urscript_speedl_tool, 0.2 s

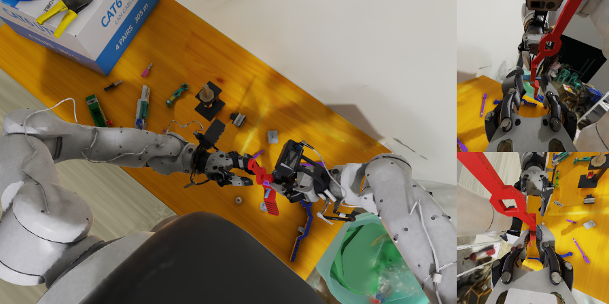R 108 728 112, -76 64 12, 41 32 86, 12. L 57 739 133, 90 -33 -29, -41 -37 -83, 32. Camera 1039, 0 97 25, 100 0 0

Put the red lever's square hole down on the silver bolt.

speedl(in_tool([0.001, 0.002, 0.009, 0.06, 0.24, 0.32]), a=5) # right
rq_move(255) # right
speedl(in_tool([0.000, 0.000, 0.000, 0.00, 0.00, 0.00]), a=5) # left
rq_move(189) # left
